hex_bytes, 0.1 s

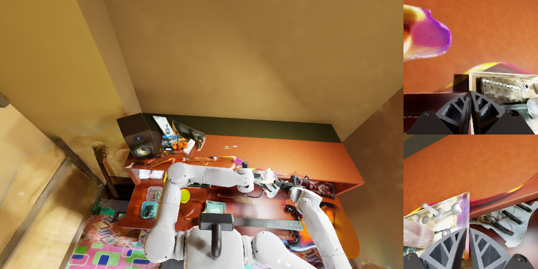R 464 960 427, -10 68 72, 91 36 -22, 4. L 301 965 473, 33 80 49, 94 -34 -9, 5. Camera 1251, 1 78 63, 100 -2 0

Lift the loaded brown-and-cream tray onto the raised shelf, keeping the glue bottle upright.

8257FF83A7FA7F77FEFFF82C7FA8357FB7F27F7FFF
